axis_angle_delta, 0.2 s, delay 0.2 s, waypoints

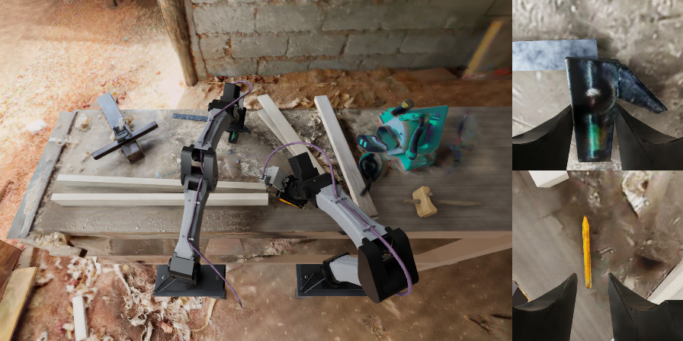R 252 -110 72, 29 34 -90, 91 -39 15, 30. L 574 106 17, 47 -9 -88, -17 -99 1, 38. Camera -98 6 953, 46 1 -89, 0 -100 -1

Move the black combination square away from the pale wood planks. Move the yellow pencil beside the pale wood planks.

right position: 0.0 -0.1 -1.2; rotation: -0.51 0.86 0.00 2.9; gripper: 3.0
left position: 0.0 -0.1 0.9; rotation: -0.93 -0.38 -0.01 0.3; gripper: 6.2
